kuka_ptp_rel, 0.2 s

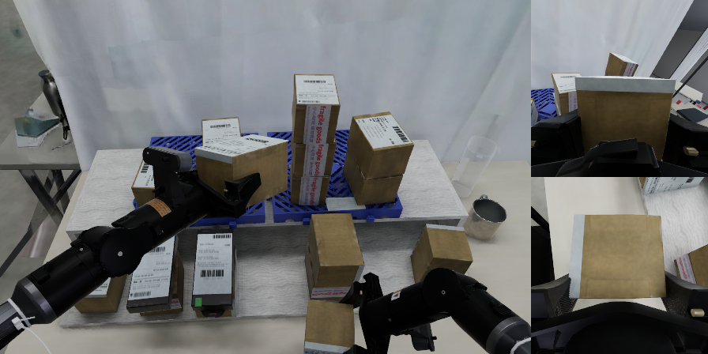R joints 2 59 -31 35 55 99, 151 -147 156, 12 53 -84, 99 -17 4, 84. L joints -39 67 -57 -30 5 13, 302 42 397, 74 -66 -17, -59 -75 31, 78. Camera -131 0 828, 71 -1 -71, -2 -100 0

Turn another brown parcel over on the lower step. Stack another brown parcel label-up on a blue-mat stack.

R: PTP_REL {A1 0.02, A2 -0.14, A3 0.02, A4 -0.05, A5 0.06, A6 0.13}
R: GRIP(60.3)
L: GRIP(60.4)
